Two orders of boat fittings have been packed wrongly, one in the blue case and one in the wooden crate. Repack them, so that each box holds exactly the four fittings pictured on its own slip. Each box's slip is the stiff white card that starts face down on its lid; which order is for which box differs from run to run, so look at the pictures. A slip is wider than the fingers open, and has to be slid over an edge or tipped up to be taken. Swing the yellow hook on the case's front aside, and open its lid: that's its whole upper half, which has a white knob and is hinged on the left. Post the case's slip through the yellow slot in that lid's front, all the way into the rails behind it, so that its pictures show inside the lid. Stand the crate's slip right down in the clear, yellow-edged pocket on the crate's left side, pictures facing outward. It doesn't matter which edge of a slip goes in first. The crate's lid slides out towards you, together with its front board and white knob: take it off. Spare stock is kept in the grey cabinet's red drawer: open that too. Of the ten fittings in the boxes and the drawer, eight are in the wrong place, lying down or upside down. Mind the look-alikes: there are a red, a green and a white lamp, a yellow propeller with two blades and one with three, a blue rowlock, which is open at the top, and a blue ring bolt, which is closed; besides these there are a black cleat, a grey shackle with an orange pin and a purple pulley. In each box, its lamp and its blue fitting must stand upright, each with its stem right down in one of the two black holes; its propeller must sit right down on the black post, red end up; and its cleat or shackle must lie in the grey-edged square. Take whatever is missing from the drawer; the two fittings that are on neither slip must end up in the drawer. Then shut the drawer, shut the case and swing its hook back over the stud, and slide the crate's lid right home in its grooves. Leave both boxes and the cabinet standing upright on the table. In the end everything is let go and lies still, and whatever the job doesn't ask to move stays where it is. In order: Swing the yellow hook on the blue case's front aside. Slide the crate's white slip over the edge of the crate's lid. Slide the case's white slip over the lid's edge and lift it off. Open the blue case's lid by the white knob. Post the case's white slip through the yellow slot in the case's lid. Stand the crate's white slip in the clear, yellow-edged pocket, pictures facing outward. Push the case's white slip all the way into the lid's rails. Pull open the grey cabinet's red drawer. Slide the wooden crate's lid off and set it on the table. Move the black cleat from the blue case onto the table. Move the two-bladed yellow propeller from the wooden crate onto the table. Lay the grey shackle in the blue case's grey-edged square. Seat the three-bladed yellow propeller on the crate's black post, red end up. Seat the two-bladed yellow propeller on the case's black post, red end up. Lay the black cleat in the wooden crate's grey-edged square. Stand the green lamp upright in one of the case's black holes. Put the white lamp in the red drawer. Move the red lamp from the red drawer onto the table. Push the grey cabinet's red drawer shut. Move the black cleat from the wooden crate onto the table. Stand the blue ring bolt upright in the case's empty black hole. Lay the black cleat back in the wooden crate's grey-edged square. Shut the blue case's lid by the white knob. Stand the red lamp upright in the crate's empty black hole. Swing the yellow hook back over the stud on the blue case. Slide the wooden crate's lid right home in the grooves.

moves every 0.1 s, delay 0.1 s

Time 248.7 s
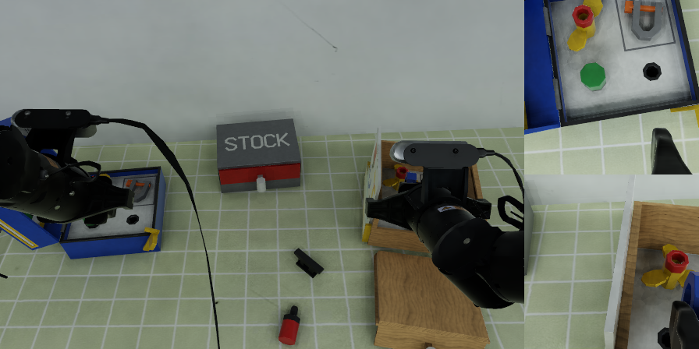C548 R546625348509555583599500489013 L446613337505588547600498492032

R500494500
R500495500
R500497500
hold
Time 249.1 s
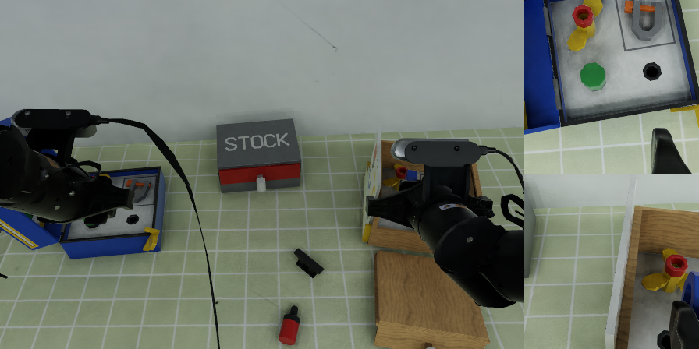C548 R546624348508555583599500490013 L446613337505588547600498492032

hold
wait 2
R495485503502496500500
R489470507505491500500
R481450509508483499500
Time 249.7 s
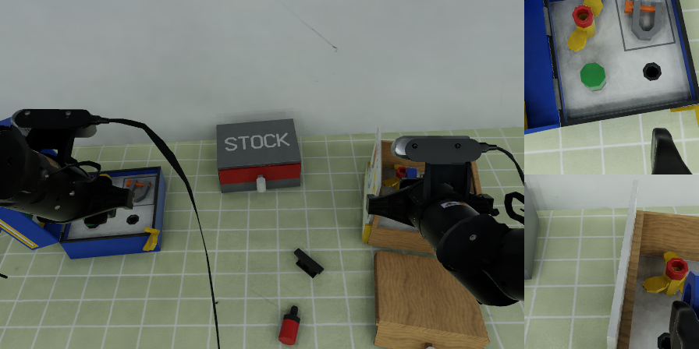C548 R545621348506554584600501492013 L446613337505588547600498492032

R475438509510477497500
R469441503509470492500
R466449497507467487500
R465472491503466483500
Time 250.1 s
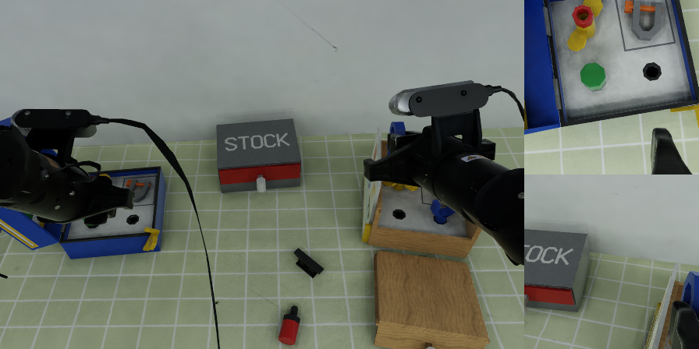C548 R537602351486545588599498517013 L446613337505588547600498492032

R465489487500465481500
R471504486498471484500
R476510487497477487500
R475522483495474486500
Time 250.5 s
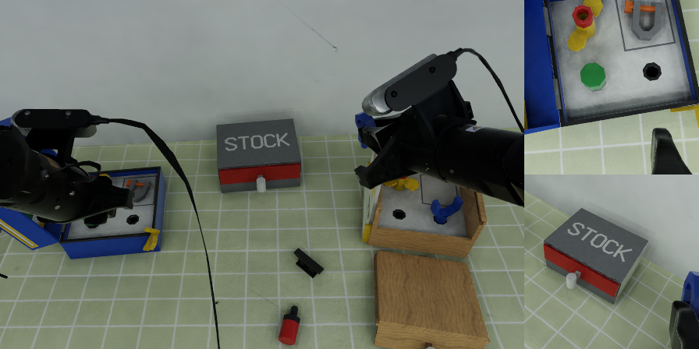C548 R528598347463549579584482551013 L446613337505588547600498492032

R471533480492469483500
R468545474490464482500
R468551469490462483500
R472550466491460484500
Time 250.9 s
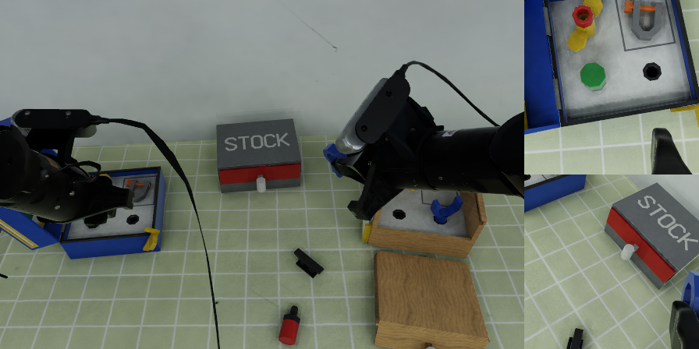C548 R520606339448561560559475577013 L446613337505588547600498492032

R475547464491459487500
R479538464493459489500
R483533464496458491500
R490522470499462493500
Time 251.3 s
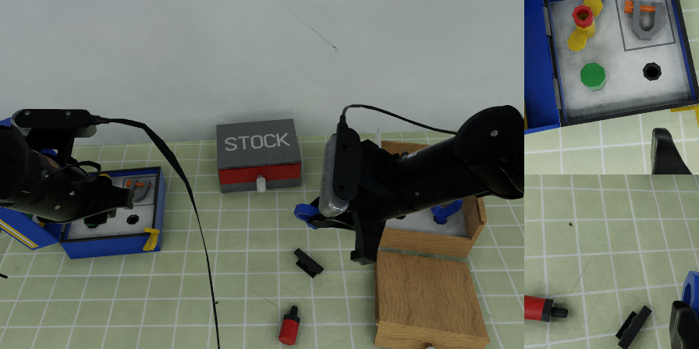C548 R513619328437572528515476596013 L446613337505588547600498492032

R495514476501467495500
R499509485501480497500
R500507492499490498500
R500507496498497498500
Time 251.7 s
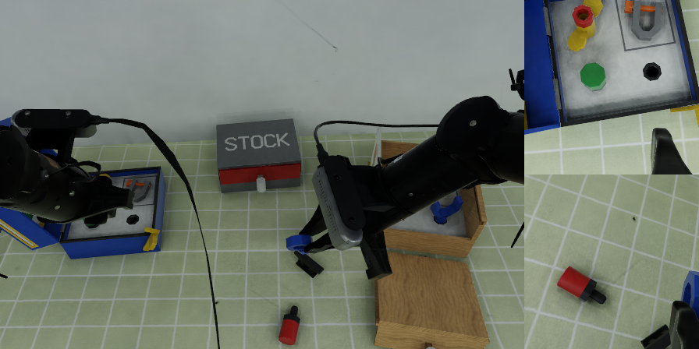C548 R511621322434575509483473595013 L446613337505588547600498492032

R500507497497499498500
R500508497497499499500
R500508497497499499500
R500506497
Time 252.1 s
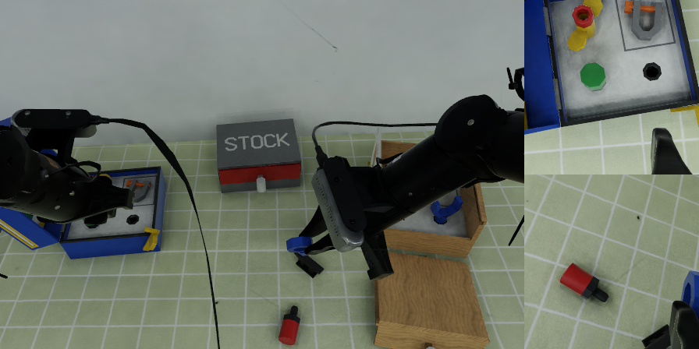C548 R512622322435575508481474595013 L446613337505588547600498492032

R500503498
hold
hold
hold
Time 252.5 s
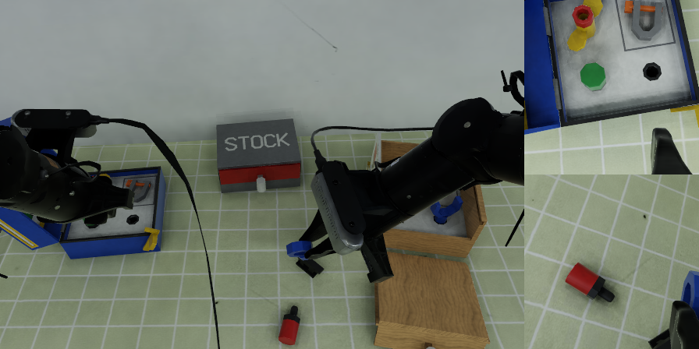C548 R512623321435576506480475595013 L446613337505588547600498492032

hold
L509504504506508506500
L517507508512516512500
L527508511519524516500
L533506514523529516500
L540503512525533512500
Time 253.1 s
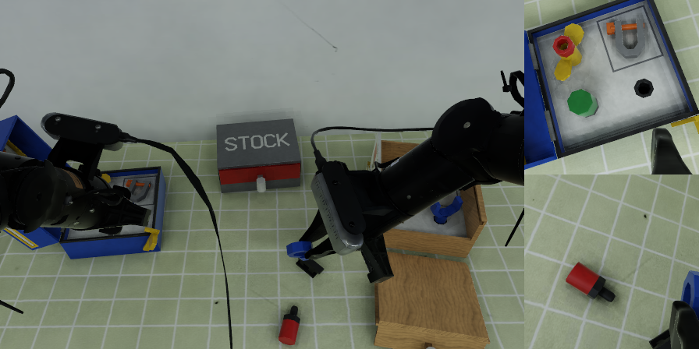C548 R512623321435576506480475595013 L451616339504582557596513475032

L546501510525535509500
L546501504521533505500
L544502500517531502500
L549505492512534497495
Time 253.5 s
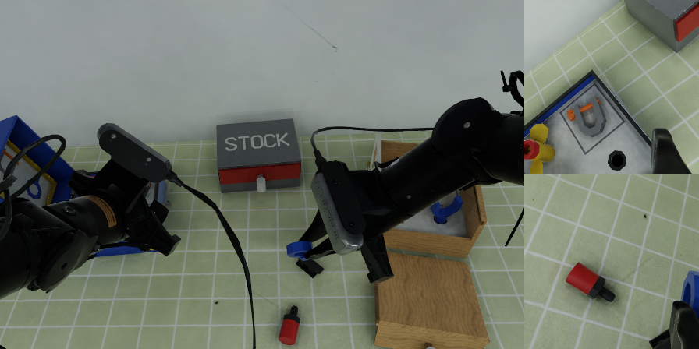C548 R512623321435576506480475595013 L463616341517568572582531451032

L556508484510539494495
L558509474506541490500
L556507468503542487500
L550504463499541485500
